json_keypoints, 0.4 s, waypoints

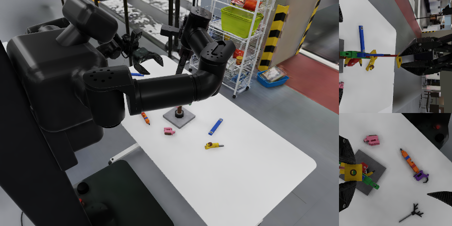R 448 32 274, -17 18 -97, 74 67 0, 27. L 435 165 220, 17 -94 -29, -98 -18 0, 94. Camera -163 -689 924, 45 57 -69, 79 -61 1
{"right": {"points": [468.5, 10.3, 390.3, 431.0, 16.3, 274.0, 465.9, 48.1, 274.0]}, "left": {"points": [413.8, 277.6, 254.5, 378.6, 154.4, 219.8, 490.4, 174.8, 220.1]}}

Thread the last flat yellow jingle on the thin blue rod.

{"right": {"points": [478.6, 15.7, 380.8, 452.9, 33.4, 264.5, 468.5, 46.0, 264.7]}, "left": {"points": [413.8, 277.7, 254.3, 378.8, 154.6, 219.4, 490.2, 174.9, 219.9]}}
